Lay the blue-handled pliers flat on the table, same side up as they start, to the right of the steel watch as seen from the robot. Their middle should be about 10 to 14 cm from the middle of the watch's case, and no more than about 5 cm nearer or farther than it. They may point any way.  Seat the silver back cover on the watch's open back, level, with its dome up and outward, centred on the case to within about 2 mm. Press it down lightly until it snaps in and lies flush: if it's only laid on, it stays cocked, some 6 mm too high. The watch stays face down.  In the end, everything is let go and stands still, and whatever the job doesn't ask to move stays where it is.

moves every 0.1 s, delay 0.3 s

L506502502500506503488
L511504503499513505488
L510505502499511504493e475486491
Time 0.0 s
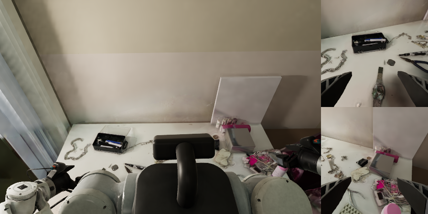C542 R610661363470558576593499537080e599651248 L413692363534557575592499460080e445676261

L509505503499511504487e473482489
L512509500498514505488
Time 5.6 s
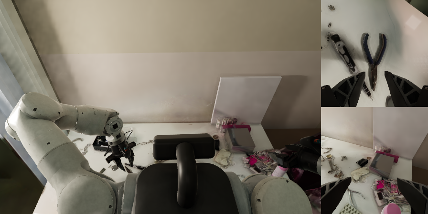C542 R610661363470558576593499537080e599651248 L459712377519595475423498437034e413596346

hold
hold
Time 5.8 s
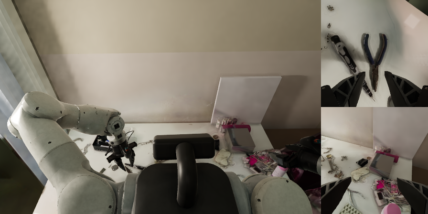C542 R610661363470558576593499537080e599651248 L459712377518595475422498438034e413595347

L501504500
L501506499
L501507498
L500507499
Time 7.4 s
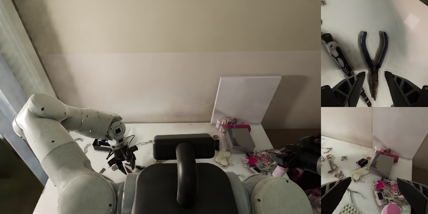C542 R610661363470558576593499537080e599651248 L459718376517595474421498438034e414599349

L500504501
L501504500
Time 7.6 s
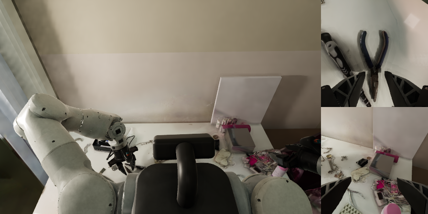C542 R610661363470558576593499537080e599651248 L459719376517595474421498438034e415599349

L501502500
L500501501500500500466
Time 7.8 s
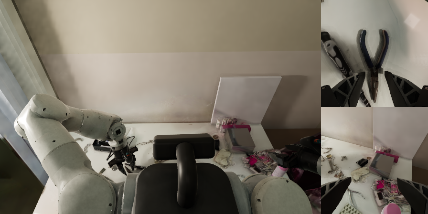C542 R610661363470558576593499537080e599651248 L459720376517595474421498438034e415600350

L500500501500500500466
L500500500500500499481
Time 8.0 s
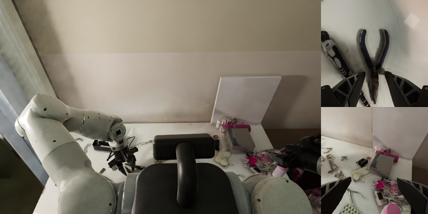C542 R610661363470558576593499537080e599651248 L460720376517595474421498438034e415600350

L500500500500500499488
L500500500500500500488
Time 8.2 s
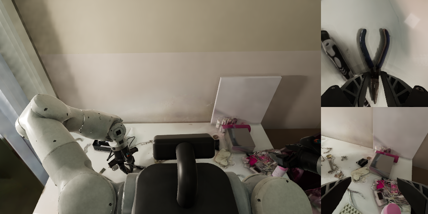C542 R610661363470558576593499537080e599651248 L459720376517595475421498438016e415600350

L500500500500500500488
hold
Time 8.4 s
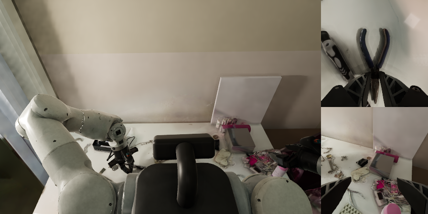C542 R610661363470558576593499537080e599651248 L459720376518595474421498438013e415600350

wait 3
L498495498
L496489497
L494486497
L494487497
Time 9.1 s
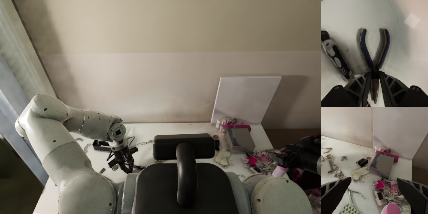C542 R610661363470558576593499537080e599651248 L459720376518595474421498438013e415600350

L492492494
L489496492
